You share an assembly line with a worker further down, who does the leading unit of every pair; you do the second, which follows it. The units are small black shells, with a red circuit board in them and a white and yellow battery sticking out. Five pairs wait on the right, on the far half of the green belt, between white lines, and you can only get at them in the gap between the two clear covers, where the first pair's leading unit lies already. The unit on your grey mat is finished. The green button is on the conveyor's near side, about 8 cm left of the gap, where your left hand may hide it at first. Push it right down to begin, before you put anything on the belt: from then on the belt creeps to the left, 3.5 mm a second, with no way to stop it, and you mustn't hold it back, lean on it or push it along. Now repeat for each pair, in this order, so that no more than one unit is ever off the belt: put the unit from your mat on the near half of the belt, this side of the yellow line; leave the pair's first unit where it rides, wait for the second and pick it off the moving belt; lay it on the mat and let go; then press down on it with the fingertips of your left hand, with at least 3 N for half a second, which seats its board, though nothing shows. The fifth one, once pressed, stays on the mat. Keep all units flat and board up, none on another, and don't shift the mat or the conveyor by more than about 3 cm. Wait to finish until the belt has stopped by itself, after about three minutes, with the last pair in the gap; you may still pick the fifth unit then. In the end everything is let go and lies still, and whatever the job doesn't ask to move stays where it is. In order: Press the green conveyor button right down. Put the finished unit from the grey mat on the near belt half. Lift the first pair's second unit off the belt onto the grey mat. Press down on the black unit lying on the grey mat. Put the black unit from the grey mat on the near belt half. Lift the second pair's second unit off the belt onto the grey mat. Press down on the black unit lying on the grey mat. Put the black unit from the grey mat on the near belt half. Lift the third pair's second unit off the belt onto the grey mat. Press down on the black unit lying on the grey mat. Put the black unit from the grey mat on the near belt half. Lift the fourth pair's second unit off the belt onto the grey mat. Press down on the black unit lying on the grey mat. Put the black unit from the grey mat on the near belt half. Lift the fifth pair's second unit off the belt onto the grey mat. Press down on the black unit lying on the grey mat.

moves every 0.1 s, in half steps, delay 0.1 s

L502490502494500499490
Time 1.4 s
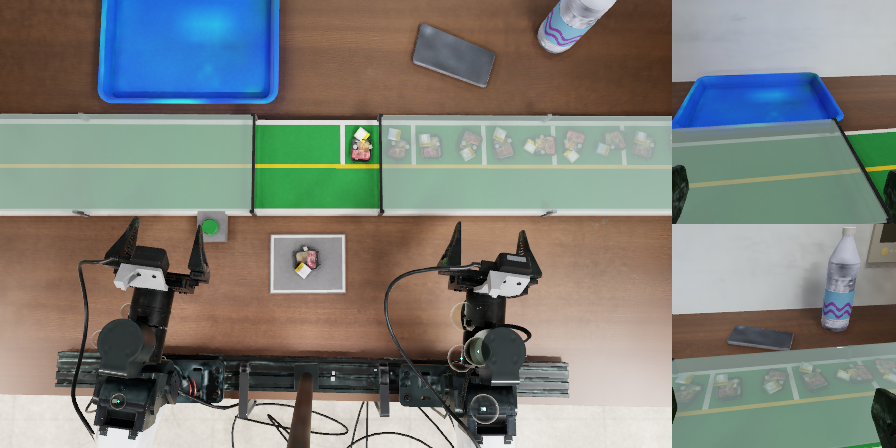C583 R565702272511511599599504488093 L443704276513515598599500487093

L502478502488500497490
L507486507464500497466
L511478511449498494471
L514494519427494496460
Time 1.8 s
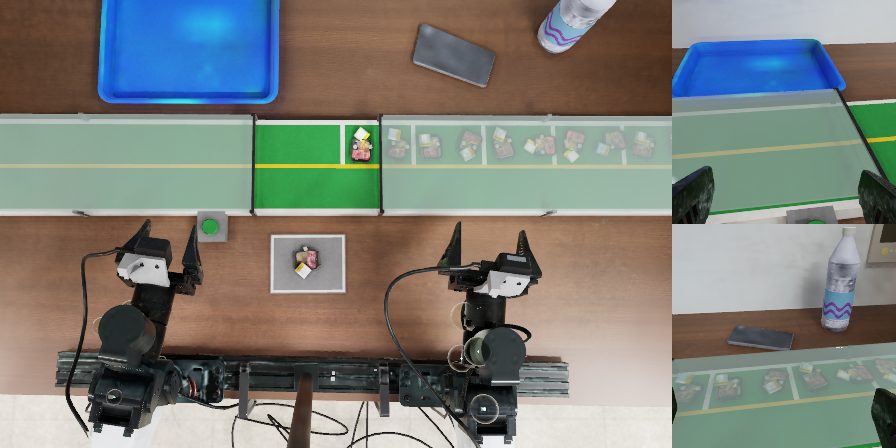C583 R565702272511511599599504488093 L443709276513535593599499486062

L514508525413488498460
L513512531416484503460
L513512535424482507478
L509506533448484507500
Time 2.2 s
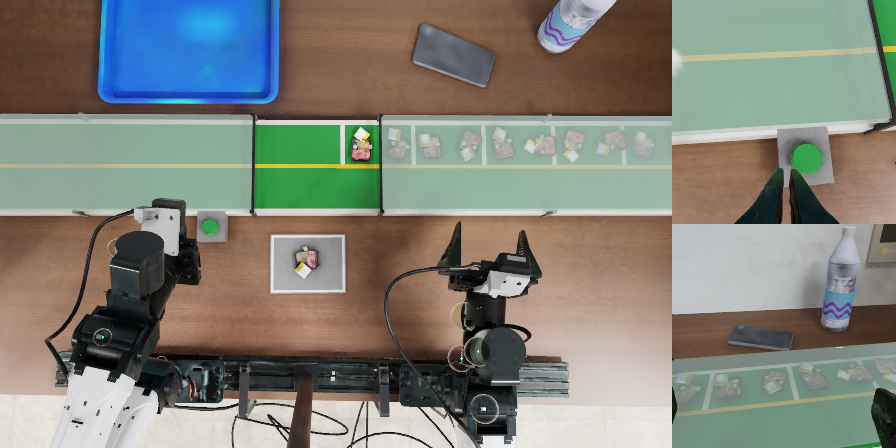C583 R565702272511511599599504488093 L445719275508582557600496492002

L507500534468486505500
L504506522484490503500
L501516510488492503500
L501510508496494502500
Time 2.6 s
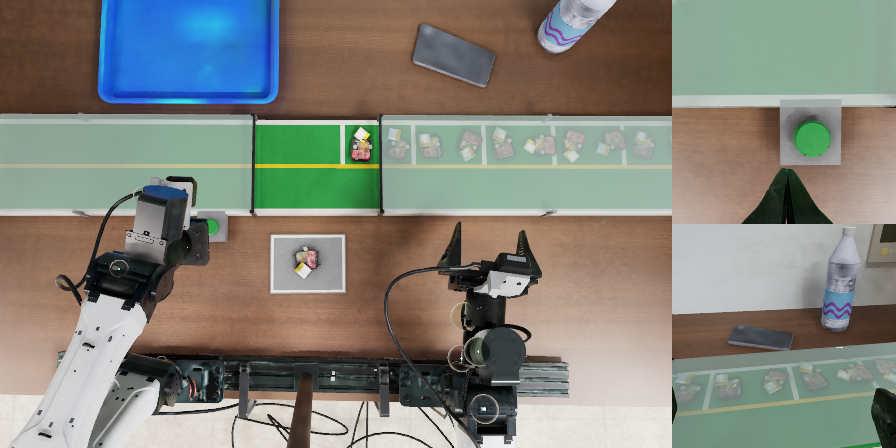C583 R565702272511511599599504488093 L446725276502594534600499498000

L501504510
L501496512
L501496512
L501496510
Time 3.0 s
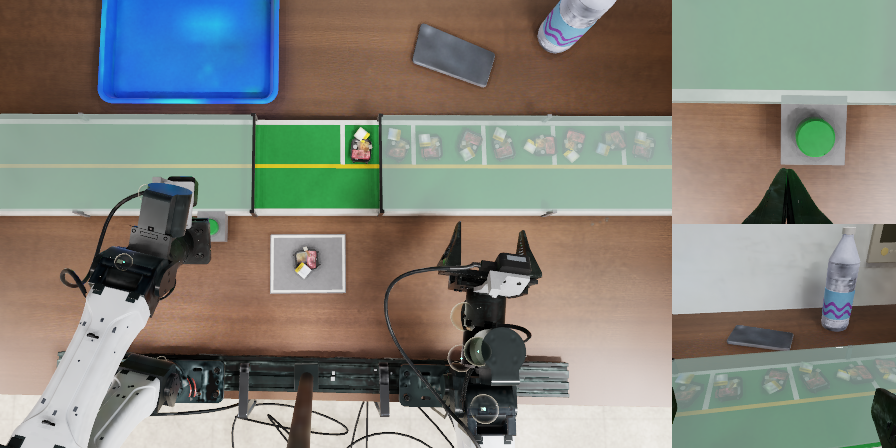C583 R565702272511511599599504488093 L446727276501595532600500499000

L501494510
L501494510
L501494510
L501494508
L501496506
L501496506
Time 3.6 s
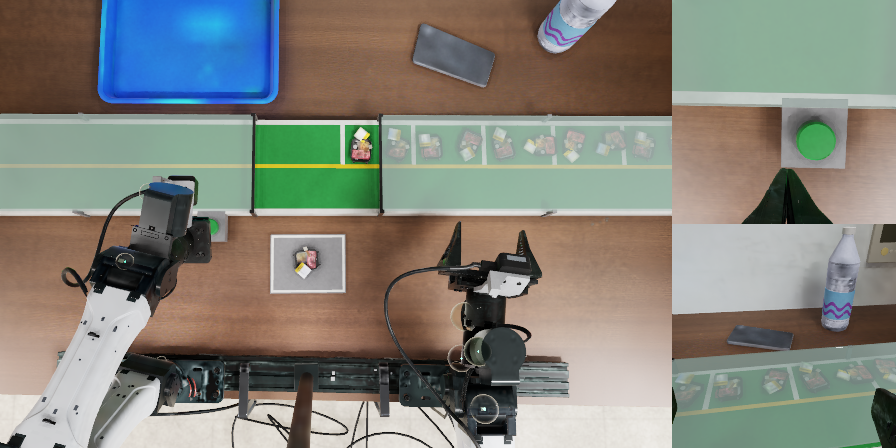C583 R565702272511511599599504488093 L446727277500595532600500500000

L503496506
L502496504
L502496504
L500494504
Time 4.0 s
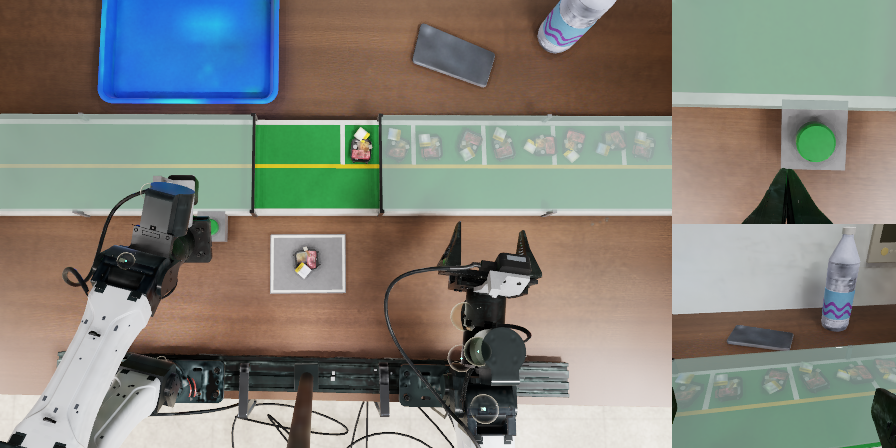C583 R565702272511511599599504488093 L446727277500595533600500500000

L500494504
L500494504
L500494504
L500494504
L500494504
L500496502
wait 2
L506506501
L514512503
L522534504
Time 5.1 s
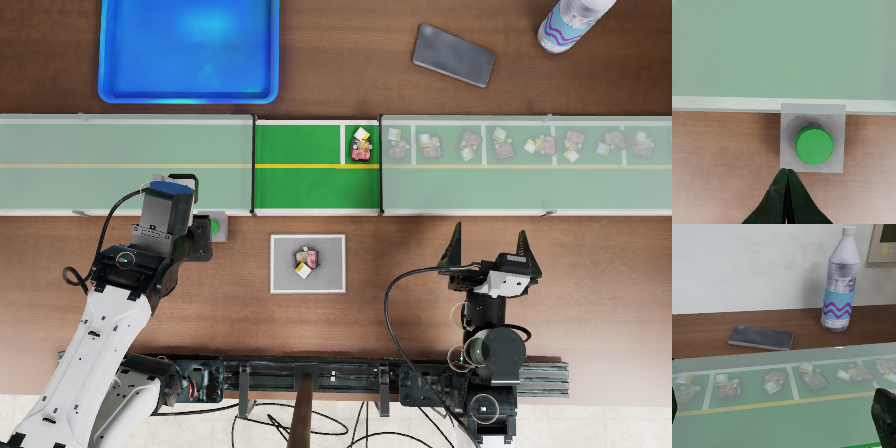C583 R565702272511511599599504488093 L447726278500594534600500500000

L524556502
L515570491492498503500
L504580474488498503500
L495572470488498503500
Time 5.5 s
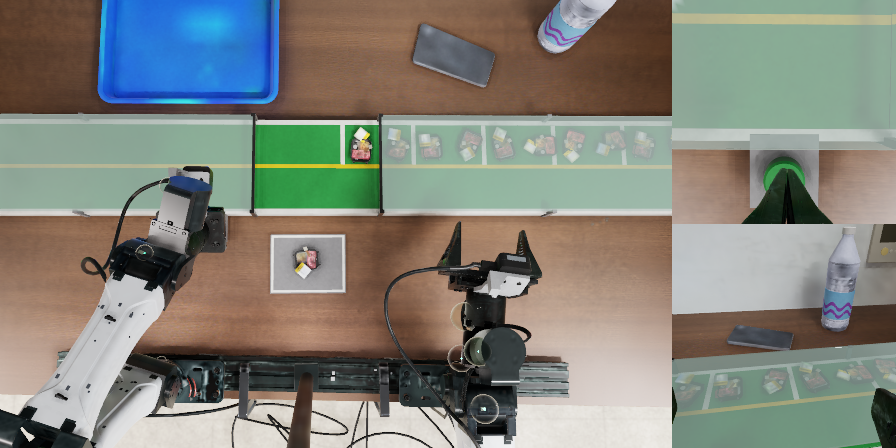C583 R565702272511511599599504488093 L451730282502592538600498499000

L493562470488498505500
L493552470488498505500
L491548471490498505500
L492542473490498503500
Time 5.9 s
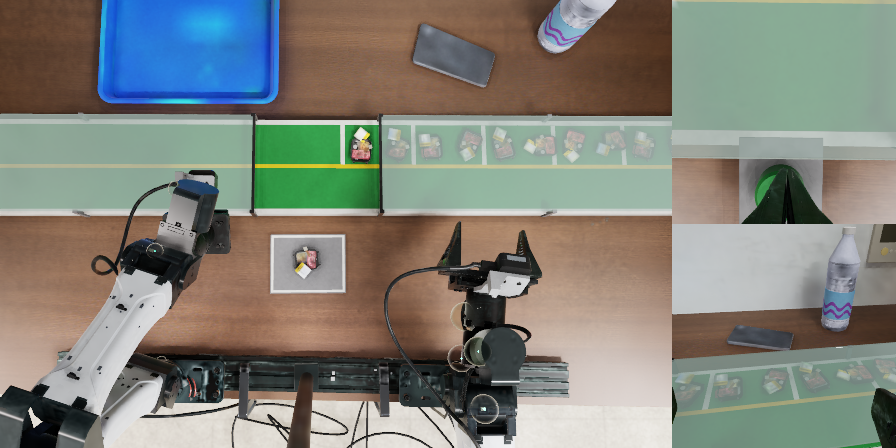C583 R565702272511511599599504488093 L452736282502593537600499499000

L491540471490498503500
L492536473490500503500
L491532471490500503500
L491530471490500503500
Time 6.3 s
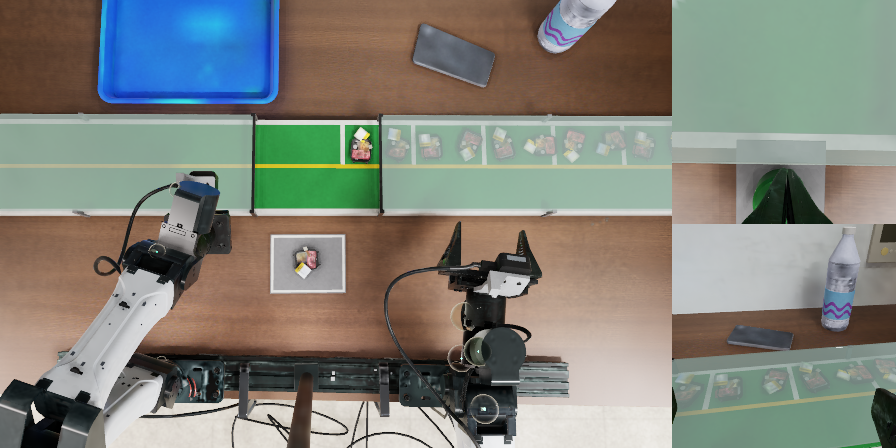C583 R565702272511511599599504488093 L452738282501593537600499500000

L492530473490500503500
L492530473490500503500
L492526475490500503500
L492524475490500503500
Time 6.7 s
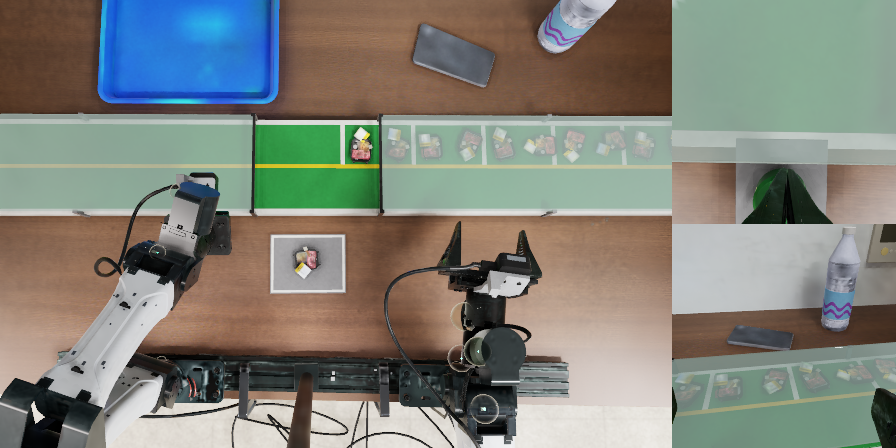C583 R565702272511511599599504488093 L452739281501593537600499500000

L494516482492500503500
L497512486494500503500
L497512486494500503500
L497512486494500503500
L497512486494500503500
L497512486494500503500
L497512486494500503500
L497512488494500503500
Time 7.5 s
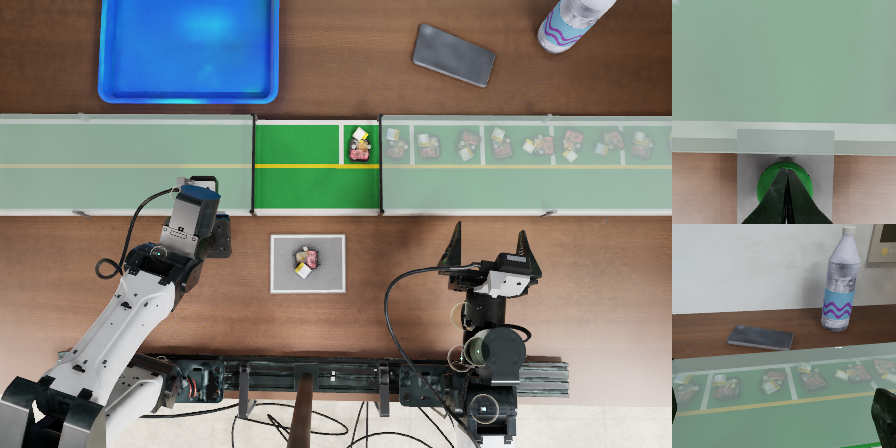C583 R565702272511511599599504488093 L451740280501593536600499500000

L497512488
L497512488
L497512488
L497512488494500501500
R490488499498496502500 L500482500500500498500
R482478498497494506500 L503454512506500497500
R455484496483486514494 L497436508494500497500
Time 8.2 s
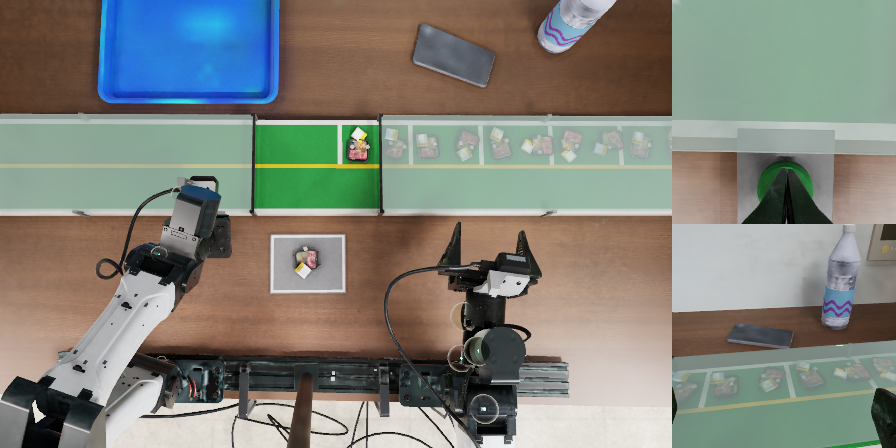C583 R565704272510513599599504489093 L451740279500594535600500500000

R436482498474480520494 L491422513486500497500
R411492498458478528490 L489412529481500492500
R400502499447478531493 L483416536475502490500
R390508500440482529490 L487440531477504490500
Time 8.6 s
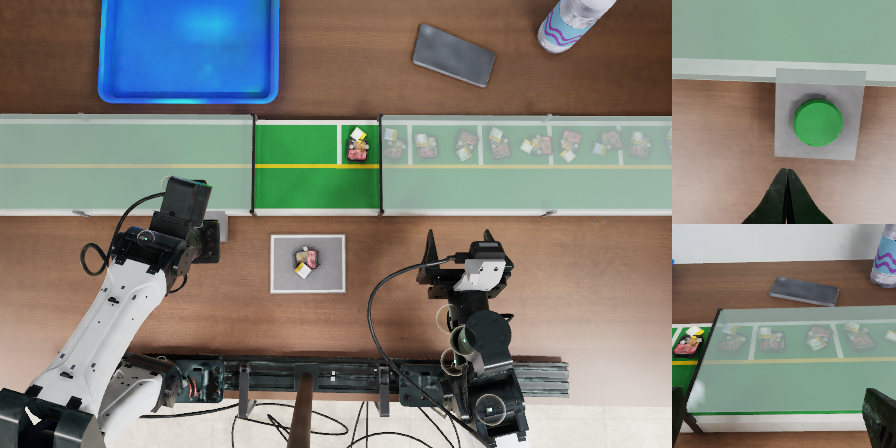C583 R552708271493538592600509504083 L446734273496599514600504502000

R386508502438486528493 L493454533485506489500
R380512503436490522490 L499466532493506491500
R376514503435494518493 L501472532499506490500
R370516504435496514489 L503478532505506492500
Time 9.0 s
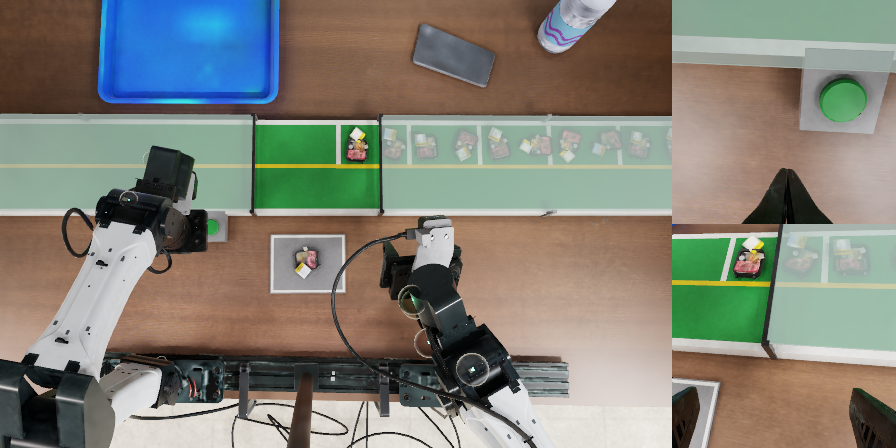C583 R533716269481572567598517510070 L443731272497600497600503502000

R366520502434498508492 L505482530507504491500
R363522500438498500500 L504486524507504493500
R359526500439500493500 L504490518505502493500
R369532500447502489500 L503488516506502495500
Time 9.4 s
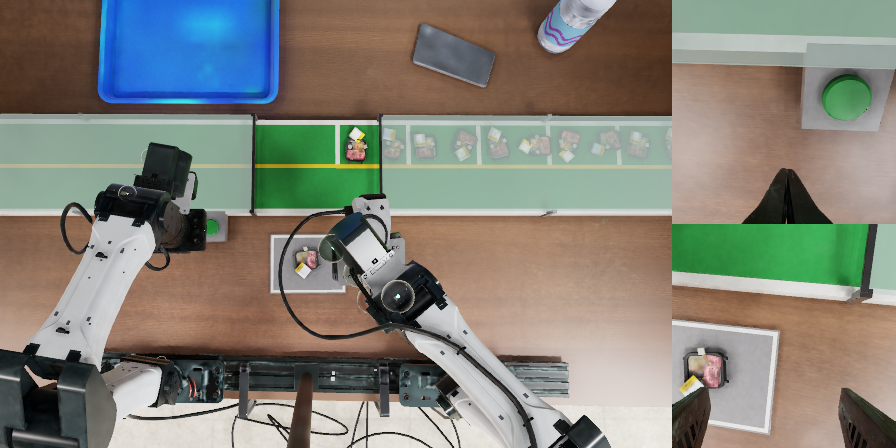C583 R514724267484594530599514508061 L443732272497600494600503500000

R380534501455504488500 L503488516506502495500
R406530502469504491500 L504486518506502495500
R424524505479506494500 L504486518506502495500
R452520502488506495500 L504486520508502495500
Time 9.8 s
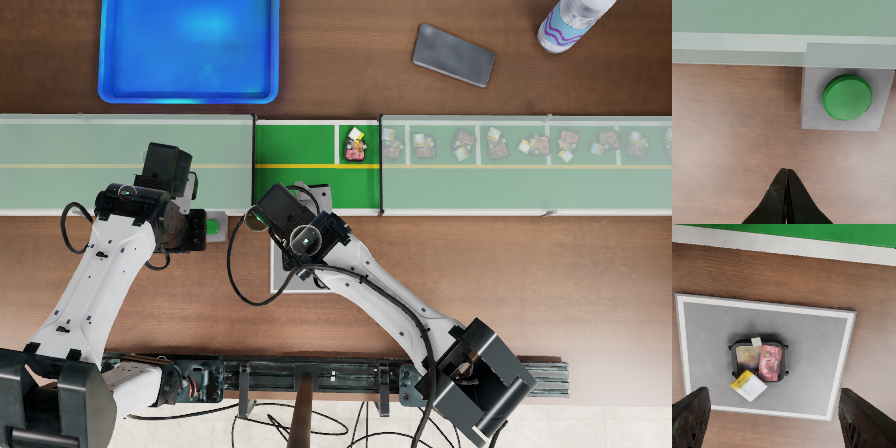C583 R498731266495600505600505506061 L443732272497600493600503500000

R468522501492504497500 L504484520508502495500
R484518497494504499500 L504484518508500495500
R488516497 L504484518508500495500
R490510497 L504486518508500497500
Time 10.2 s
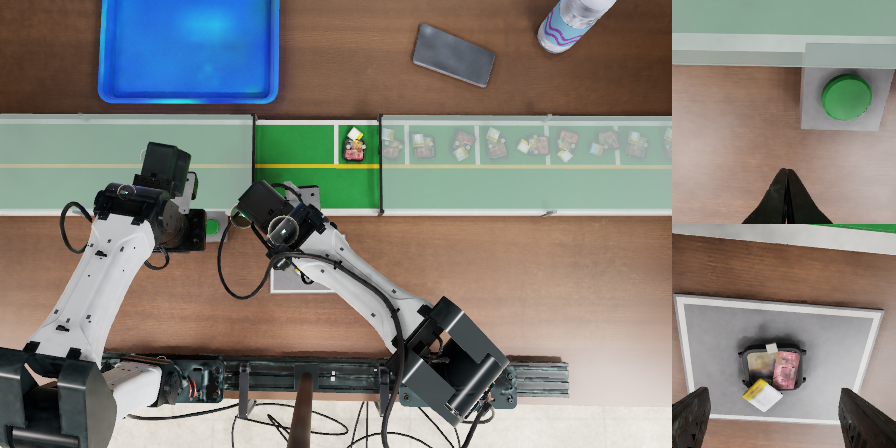C583 R495735266499600500600501505061 L443732272498600493600502500000

R493510495496502498500 L503488514506500497500
R495510494 L503492506
R494510497 L500494504
R494508497 L500496502
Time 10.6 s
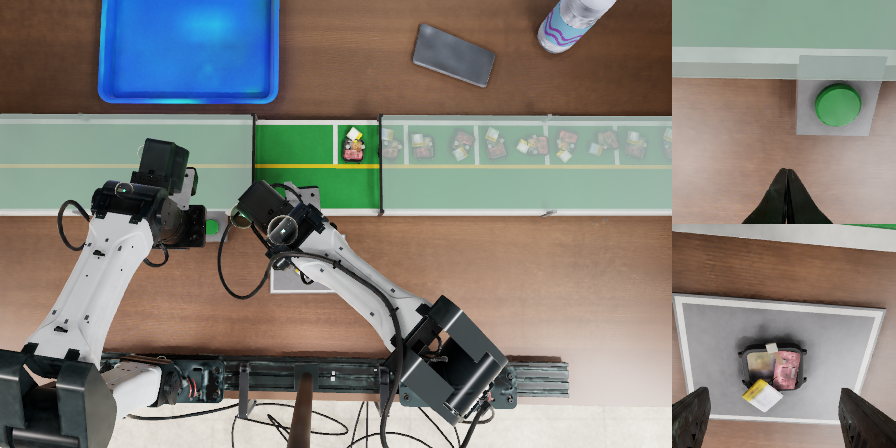C583 R495736266499600499600501505061 L443731274500600495600500500000

R494506497 L500496502
R494506497
R494504499
R492500501
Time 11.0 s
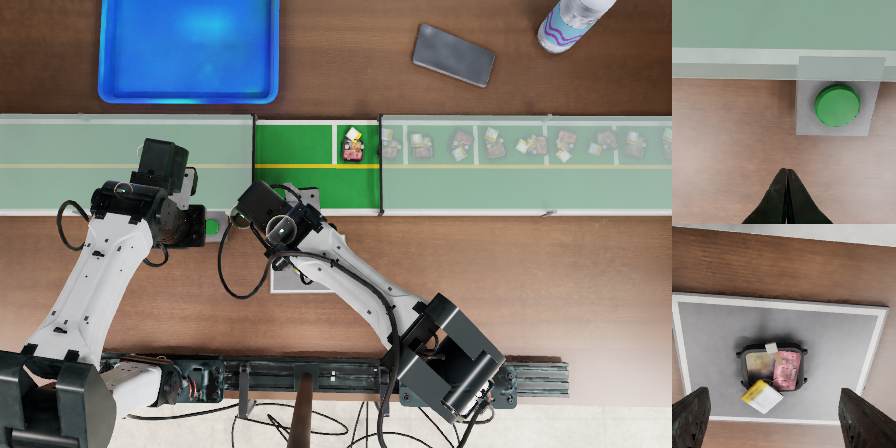C583 R495737265499600498600501504061 L443731274500600496600500500000

R494498503
R494496505
R494494505
R496496504
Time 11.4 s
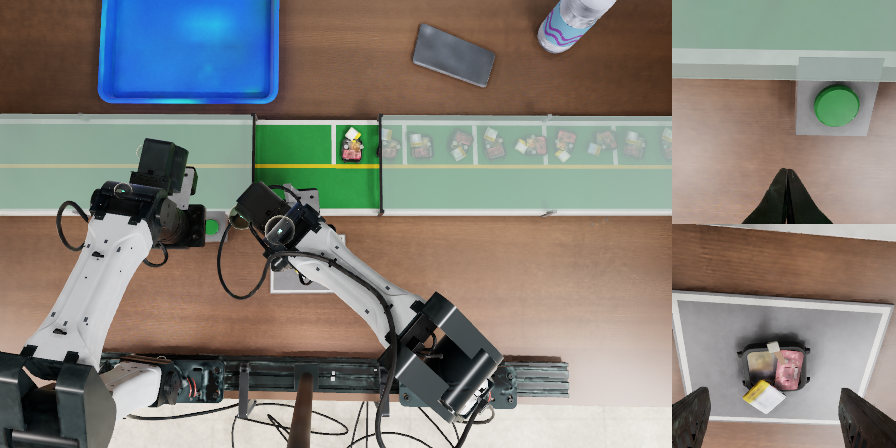C583 R495737265499600498600501504061 L443731274500600496600500500000

hold
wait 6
R502508496502498500500
R503516494502494500500
R507532489500492500500
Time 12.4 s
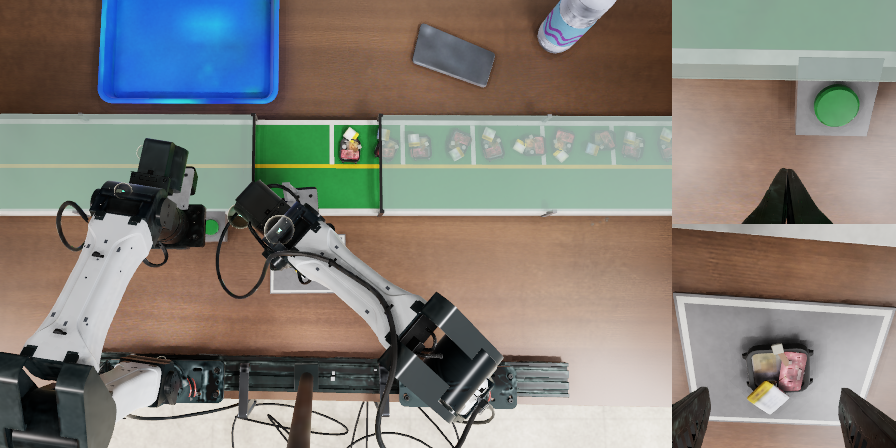C583 R494736265498600499600502504061 L443731274500600496600500500000

R513546483498490498500
R518550480495490494500
R516550480495492494500
R515542485498492496500
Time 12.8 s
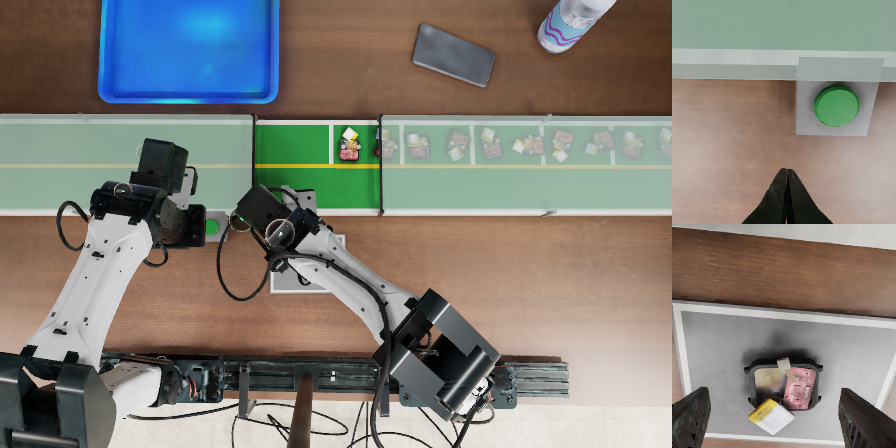C583 R493741265497600500600503506061 L443731274500600496600500500000

R515538485498494496500
R515532485498494496500
R515530485497494494500
R515526485495494494500
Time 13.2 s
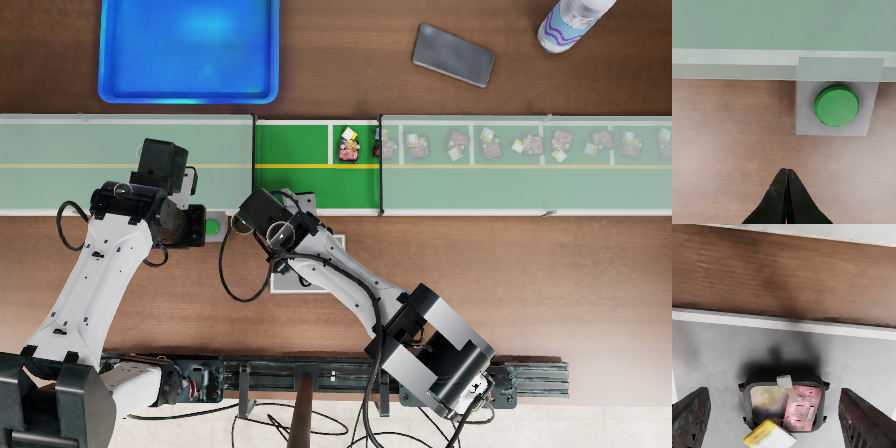C583 R493745265497600500600503507061 L443731274500600496600500500000

R515524487496496496500
R515520489
R515518489
R515516489498496496500
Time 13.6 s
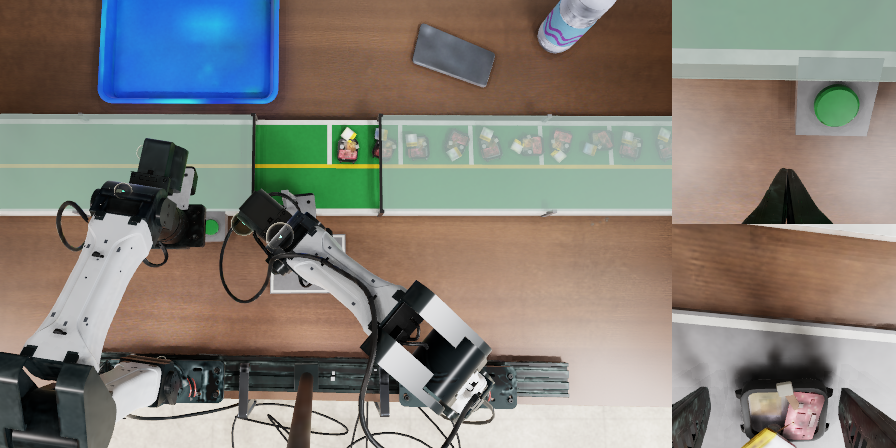C583 R493746265497600499600503507061 L443731274500600496600500500000

R515516489498496496500
R515516489498496496500
R515516489498496496500
R513510491
R508506495
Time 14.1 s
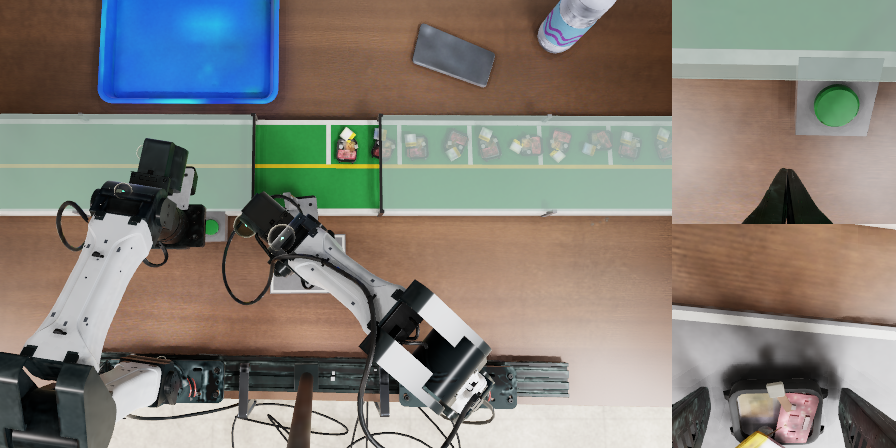C583 R494748264498600498600502508061 L443731274500600496600500500000

R506504497
R506504495
R506504495
R506504495500500498473
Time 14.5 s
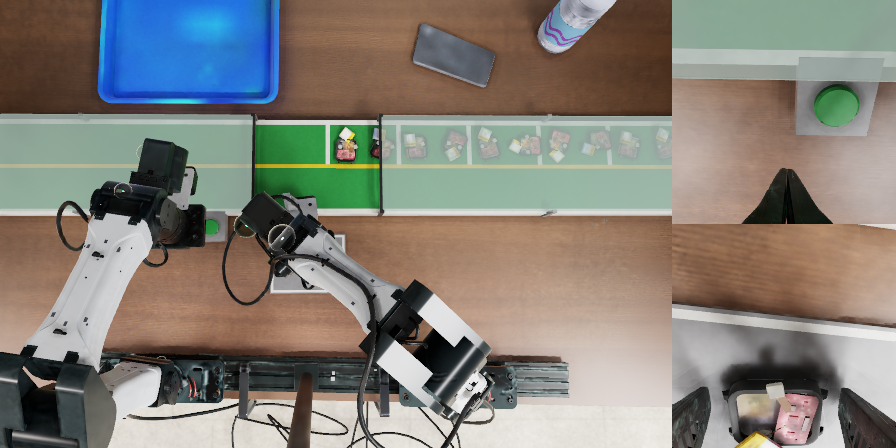C583 R494748264498600498600502509061 L443731274500600496600500500000

R506504495500500498473
R510504497500500496487
R510504497500500496492
R510504497500500496492
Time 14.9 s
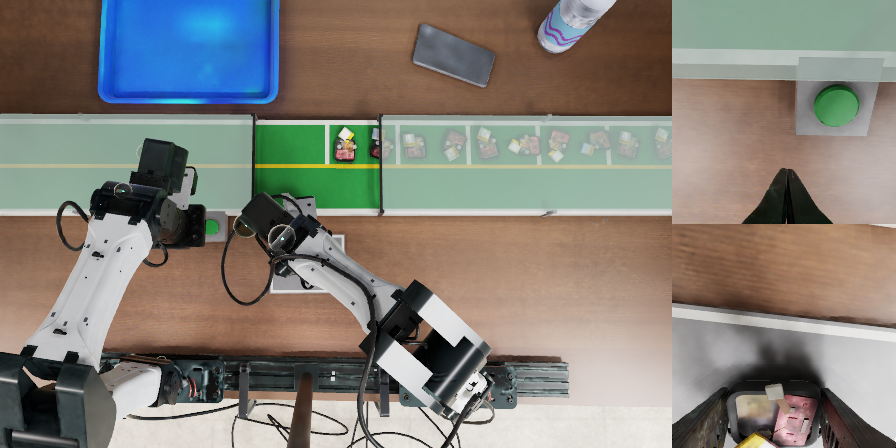C583 R494748264497600498600503509042 L443731274500600496600500500000

R510504497500500496492
R497486508504500502490
R485468517509500507490
R487456517509500507490
R487442517509498507490
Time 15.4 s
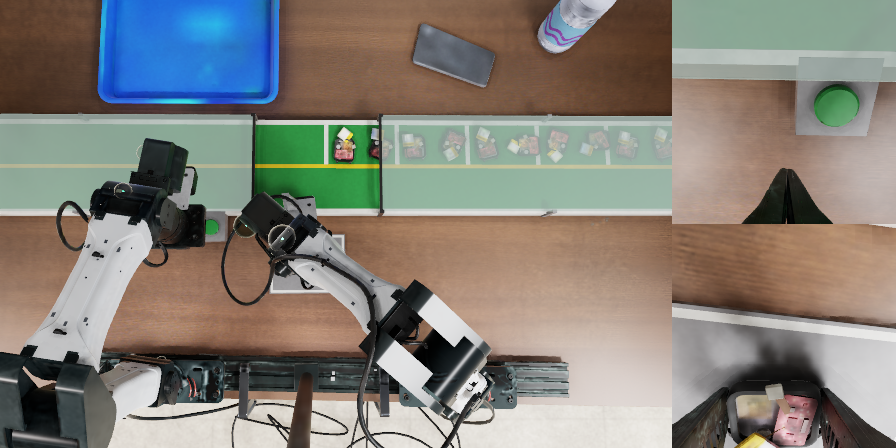C583 R494748264497600498600503509042 L443731274500600496600500500000

R492426527508486505490
R492414541507474505490
R488406571511444509490
R492406595513422513490
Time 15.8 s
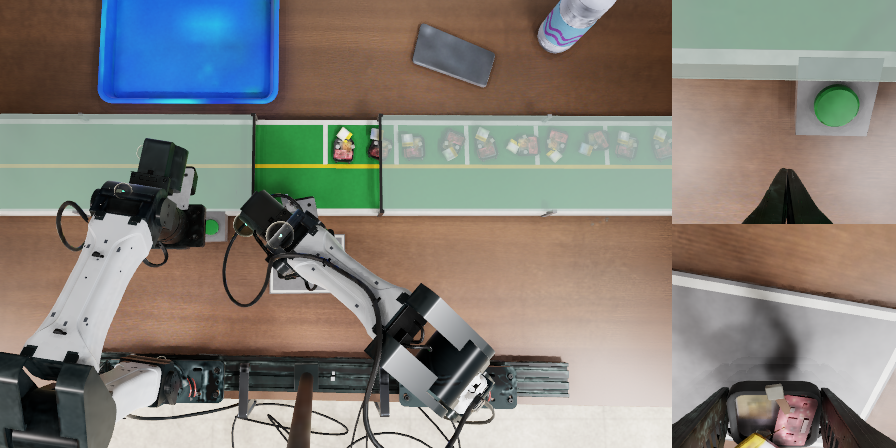C583 R496743263502600494598499518042 L443731274500600496600500500000

R500422608513402513490
R504440608511390509490
R509462604508384505490
R513480599506380501490
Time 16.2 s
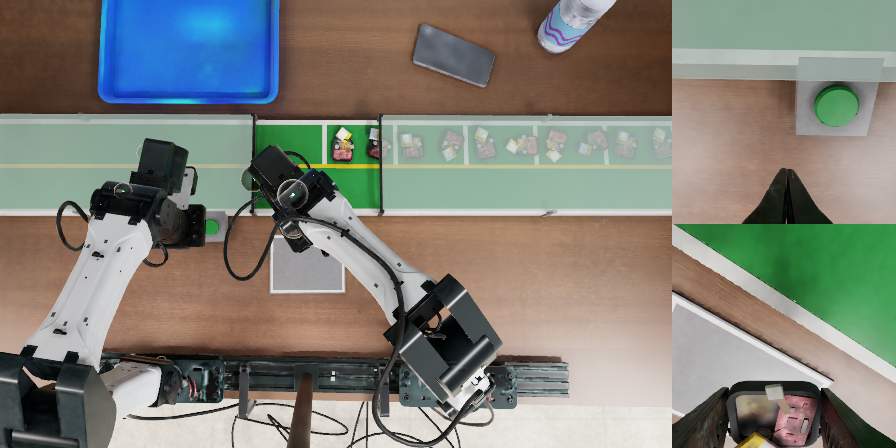C583 R498733278499600497582503557042 L443731274500600496600500500000

R512490591506386503490
R508494588508394503490
R508504564504416504490
R508512543502436502490
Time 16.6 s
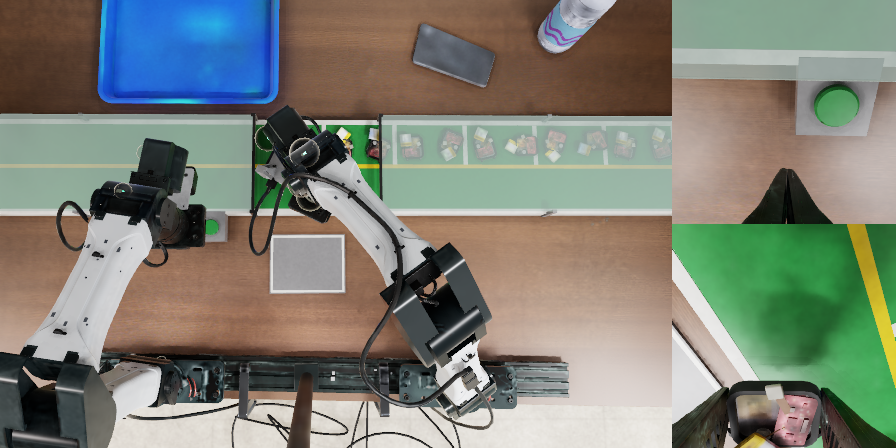C583 R502735290501600496542503591042 L443731274500600496600500500000

R504514528502458502490
R500512522502474502490
R496506522504486504490
R498506518504494504490
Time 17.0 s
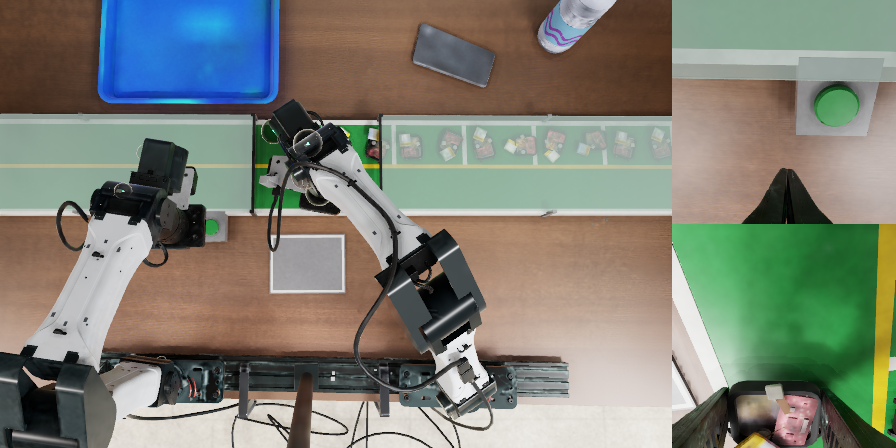C583 R503740292504600495520504598042 L443731274500600496600500500000

R498500518
R501498514
R501496512
R501496512
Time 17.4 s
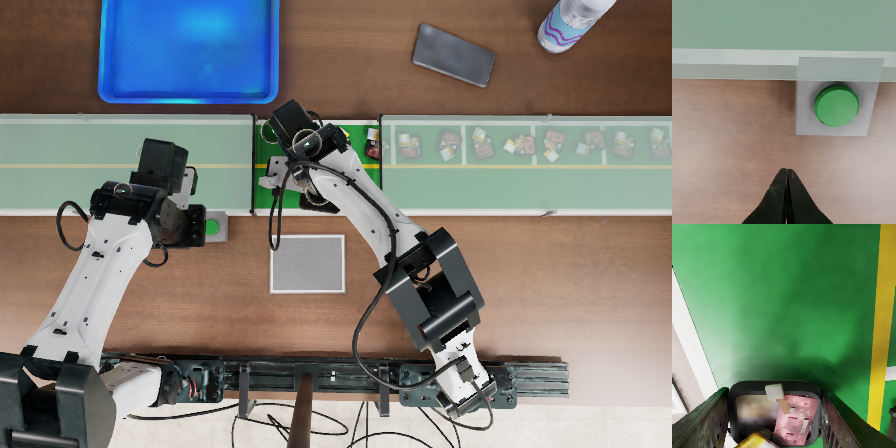C583 R503740293503600496518504598042 L443731274500600496600500500000

R499496512
R499496512
R499496512
R497496510
R497496506
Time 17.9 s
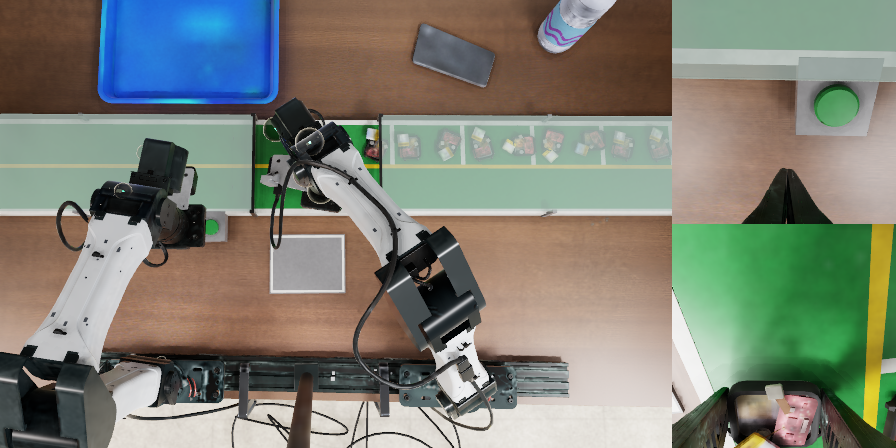C583 R504741294503600496519503598042 L443731274500600496600500500000

R495494507
R495494507
R495494507
R495494507
R496496504
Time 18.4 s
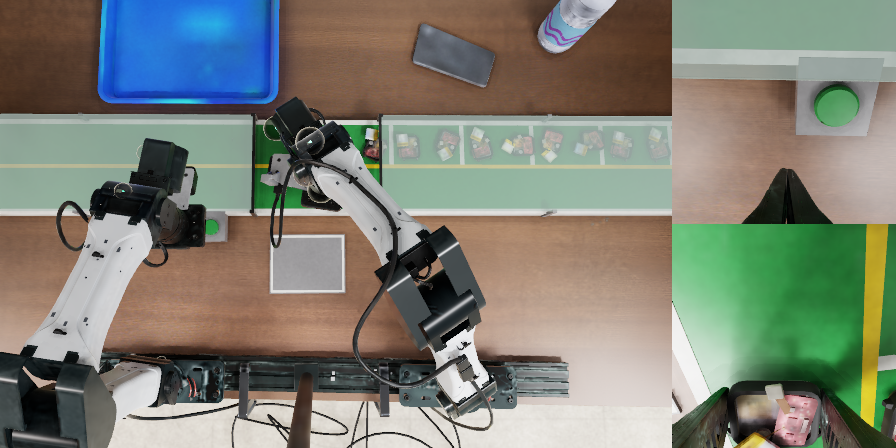C583 R503740294503600496519503598042 L443731274500600496600500500000

hold
hold
hold
R491478511505500506518
R484458522511500509518
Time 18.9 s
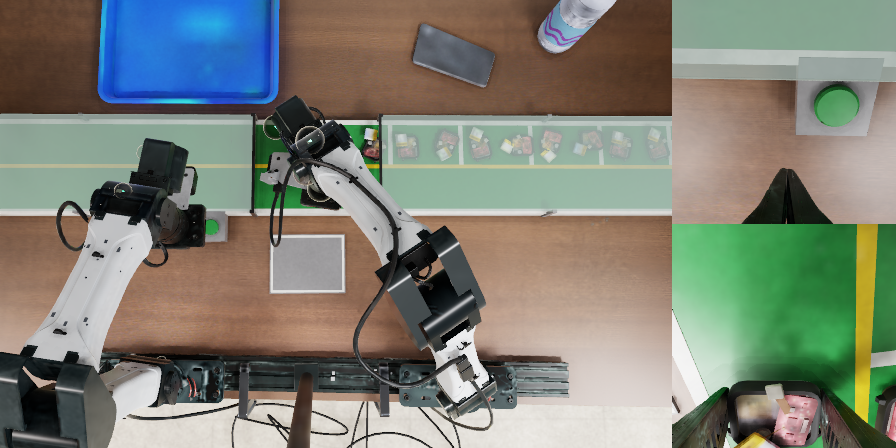C583 R503740295502600497519502598044 L443731274500600496600500500000

R485448517511500509512
R493446507507500505500
R508440505500506502500
R519432510498514500500
